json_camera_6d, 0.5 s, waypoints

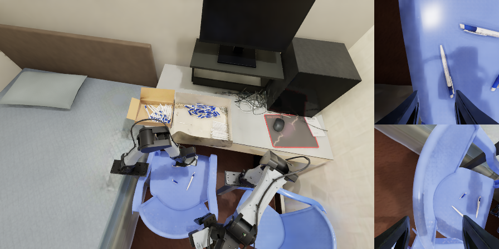R 50 442 672, -59 36 72, -29 -93 23, 60. L -19 250 1093, 18 38 91, -19 92 -34, 41. Camera 1210, 2 -48 -87
{"right": {"position": [0.050, 0.442, 0.672], "rotation": [-0.753, 0.076, -0.654, -0.291, -0.930, 0.226], "gripper": 0.060}, "left": {"position": [-0.019, 0.250, 1.093], "rotation": [0.967, 0.108, -0.233, -0.186, 0.920, -0.345], "gripper": 0.041}}

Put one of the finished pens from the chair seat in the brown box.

{"right": {"position": [0.051, 0.447, 0.672], "rotation": [-0.757, 0.077, -0.648, -0.300, -0.923, 0.241], "gripper": 0.060}, "left": {"position": [-0.051, 0.280, 1.137], "rotation": [0.991, -0.077, -0.113, 0.020, 0.898, -0.439], "gripper": 0.041}}
